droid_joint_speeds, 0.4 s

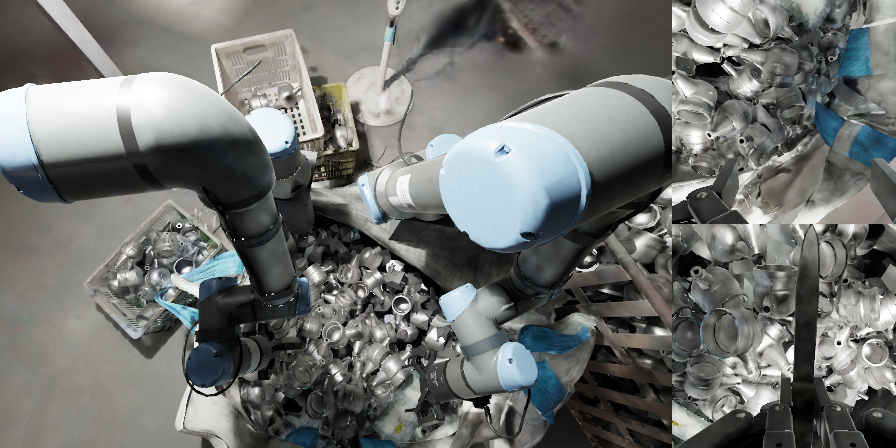R joints -73 -118 -128 -23 103 93, 460 -138 623, -6 21 -97, -97 -23 1, 16. L joints -57 -112 -137 -17 58 -60, 498 198 681, 34 -41 -84, 94 10 33, 88. Camera 368 6 1542, -28 -5 -96, -16 99 0

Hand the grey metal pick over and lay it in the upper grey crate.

[-0.40, 0.41, -0.49, 0.03, -0.10, -0.26, 1.00, 0.07, -0.12, 0.96, -1.48, 0.36, 0.22, 0.00]
